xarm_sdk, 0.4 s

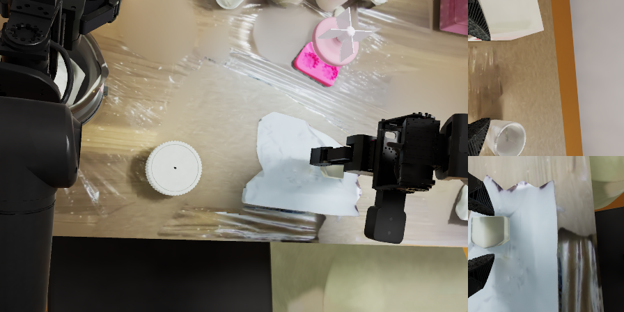R 209 -221 18, 0 0 -100, 16 99 0, 52. L 477 225 166, 79 -14 -59, -17 -99 1, 95. Camera 154 202 851, 8 -28 -96, -3 -96 28
right.set_servo_cartesian([209.3, -220.6, 17.8, -180.0, 0.3, 170.8])
right.set_gripper_position(470)
left.set_servo_cartesian([476.7, 224.7, 166.5, 179.3, -53.5, -8.9])
left.set_gripper_position(850)

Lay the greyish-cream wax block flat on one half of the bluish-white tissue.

right.set_servo_cartesian([209.0, -219.3, 37.0, -180.1, 0.2, 170.8])
right.set_gripper_position(483)
